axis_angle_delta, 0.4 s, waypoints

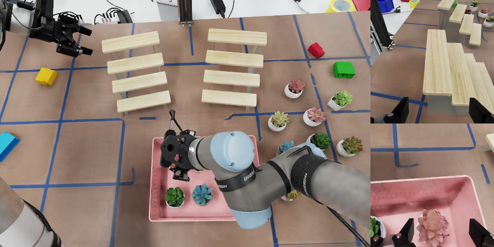R 373 41 95, 23 44 -87, 97 -16 17, 75. L 740 312 200, 14 -76 -64, -98 -18 0, 80. Camera 165 -18 802, 41 3 -91, -1 -100 -4

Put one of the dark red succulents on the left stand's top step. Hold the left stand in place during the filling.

right position: 0.0 -0.1 -3.0; rotation: -0.63 0.69 -0.35 0.1; gripper: 7.6
left position: 0.1 -1.2 -0.9; rotation: 0.43 0.70 -0.58 0.3
